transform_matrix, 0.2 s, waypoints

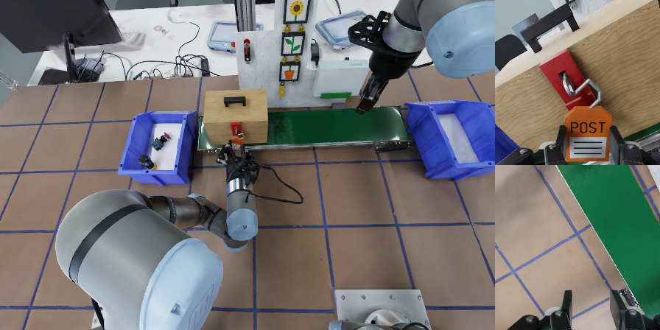R 549 -288 351, 0 0 -100, 86 -50 0, 39. L 565 49 140, 94 10 -32, -6 -88 -46, 43. Camera 183 -26 814, 41 5 -91, -1 -100 -6
right matrix: 0.502 0.865 -0.001 0.549 0.865 -0.502 0.001 -0.288 0.001 -0.001 -1.000 0.351; gripper: 0.039
left matrix: 0.326 -0.065 0.943 0.565 -0.458 -0.883 0.097 0.049 0.827 -0.464 -0.317 0.140; gripper: 0.043

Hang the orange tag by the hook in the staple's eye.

right matrix: 0.502 0.865 -0.001 0.549 0.865 -0.502 0.001 -0.288 0.000 -0.001 -1.000 0.351; gripper: 0.040
left matrix: 0.321 -0.066 0.945 0.575 -0.459 -0.883 0.095 0.049 0.828 -0.464 -0.314 0.141; gripper: 0.032
